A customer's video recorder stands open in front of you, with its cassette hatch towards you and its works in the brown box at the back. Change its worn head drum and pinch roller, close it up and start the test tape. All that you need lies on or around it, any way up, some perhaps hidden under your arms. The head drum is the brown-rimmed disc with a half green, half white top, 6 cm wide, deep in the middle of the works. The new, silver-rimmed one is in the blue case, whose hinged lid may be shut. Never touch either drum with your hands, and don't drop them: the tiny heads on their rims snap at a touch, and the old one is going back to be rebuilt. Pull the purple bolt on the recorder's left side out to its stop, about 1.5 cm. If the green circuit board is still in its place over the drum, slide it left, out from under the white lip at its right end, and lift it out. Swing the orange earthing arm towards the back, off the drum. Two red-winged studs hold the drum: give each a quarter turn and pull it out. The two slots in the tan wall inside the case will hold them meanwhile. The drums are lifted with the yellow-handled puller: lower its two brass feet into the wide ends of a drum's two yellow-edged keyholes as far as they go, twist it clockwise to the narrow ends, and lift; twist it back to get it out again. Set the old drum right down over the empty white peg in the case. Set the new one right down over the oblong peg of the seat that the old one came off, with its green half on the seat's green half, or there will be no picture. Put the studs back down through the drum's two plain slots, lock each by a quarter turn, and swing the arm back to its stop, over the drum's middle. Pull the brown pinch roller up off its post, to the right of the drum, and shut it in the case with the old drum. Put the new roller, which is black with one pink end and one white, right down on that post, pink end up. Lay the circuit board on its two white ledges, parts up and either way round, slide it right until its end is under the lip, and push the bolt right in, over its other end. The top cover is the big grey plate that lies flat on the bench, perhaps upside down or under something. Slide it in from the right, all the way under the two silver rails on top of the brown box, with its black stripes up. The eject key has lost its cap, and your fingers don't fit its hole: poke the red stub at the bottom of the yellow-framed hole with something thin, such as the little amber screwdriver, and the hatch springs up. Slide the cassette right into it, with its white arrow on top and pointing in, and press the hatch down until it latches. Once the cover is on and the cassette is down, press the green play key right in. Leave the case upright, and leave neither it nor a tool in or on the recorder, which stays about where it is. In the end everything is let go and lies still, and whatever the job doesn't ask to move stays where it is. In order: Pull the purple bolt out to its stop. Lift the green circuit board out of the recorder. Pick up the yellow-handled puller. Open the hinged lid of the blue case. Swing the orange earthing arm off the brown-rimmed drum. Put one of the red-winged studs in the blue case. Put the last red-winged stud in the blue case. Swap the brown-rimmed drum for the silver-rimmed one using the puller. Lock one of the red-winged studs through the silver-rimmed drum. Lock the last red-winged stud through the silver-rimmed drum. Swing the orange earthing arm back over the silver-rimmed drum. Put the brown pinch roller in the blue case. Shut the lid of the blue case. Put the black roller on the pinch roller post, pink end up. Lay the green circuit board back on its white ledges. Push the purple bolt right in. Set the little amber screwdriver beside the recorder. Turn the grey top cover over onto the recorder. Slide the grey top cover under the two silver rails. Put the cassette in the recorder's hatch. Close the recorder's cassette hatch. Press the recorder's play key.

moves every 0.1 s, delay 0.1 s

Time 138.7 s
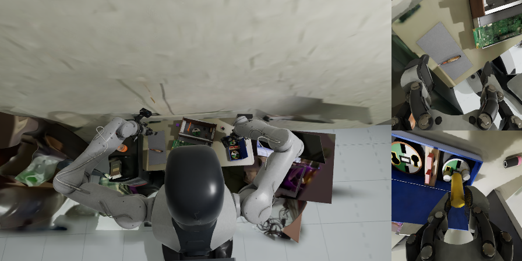C573 R564811331498600498455501589021e592686290 L425772333535591522586479453077e368694251

R501497499500511500490
R500498500500517500490
R500499500500518500490
R500500499500518500490
R500500499500518500490
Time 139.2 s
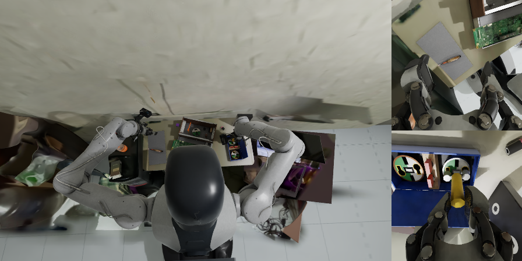C573 R564810331498600499480501598021e593686289 L425772333535591522586479453077e368694251

R499500499500518500490
R499500499500518500490
R499500498500518500490e509505496
R500500498500518501490e510506495
R499500498500519501490
